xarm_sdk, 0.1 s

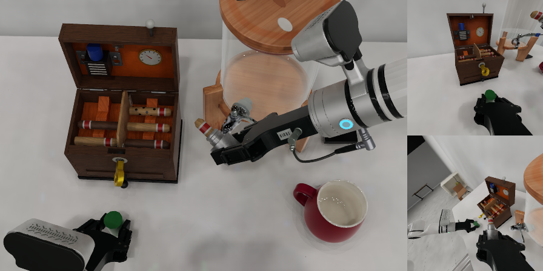R 363 -38 214, 5 72 -69, 73 -50 -47, 34. L 311 142 42, 70 -24 -67, -33 -94 0, 29. Camera 111 6 768, 44 -2 -90, -4 -100 0
right.set_servo_cartesian([362.6, -37.8, 213.9, -146.1, -33.2, 35.0])
right.set_gripper_position(465)
left.set_servo_cartesian([311.1, 142.4, 42.0, -179.9, -47.7, -19.3])
left.set_gripper_position(404)

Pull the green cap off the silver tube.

right.set_servo_cartesian([362.6, -37.9, 213.9, -146.2, -33.2, 35.0])
right.set_gripper_position(270)
left.set_servo_cartesian([312.1, 141.4, 39.2, -179.8, -47.9, -19.5])
left.set_gripper_position(129)
